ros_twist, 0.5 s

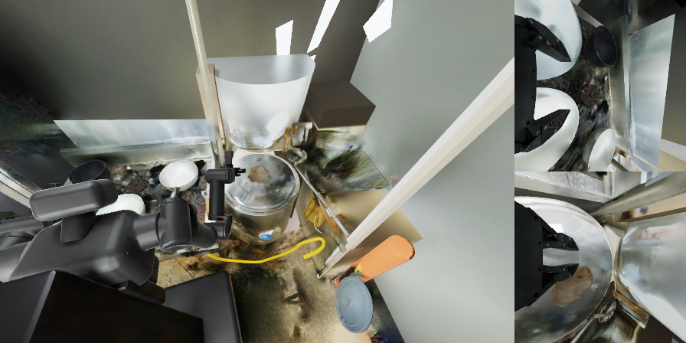R 518 -509 111, 61 -41 -68, -38 -90 20, 34. L 476 332 176, 78 -22 -59, -27 -96 0, 108. Camera -305 -401 1025, 64 -17 -75, -25 -97 0

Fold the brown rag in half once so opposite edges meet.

right_twist: {linear: {x: 0.015, y: -0.056, z: -0.022}, angular: {x: -0.07, y: 0.05, z: -0.22}}
right_gripper: {position: 0.034}
left_twist: {linear: {x: 0.000, y: 0.000, z: 0.000}, angular: {x: 0.00, y: 0.00, z: 0.00}}
left_gripper: {position: 0.108}
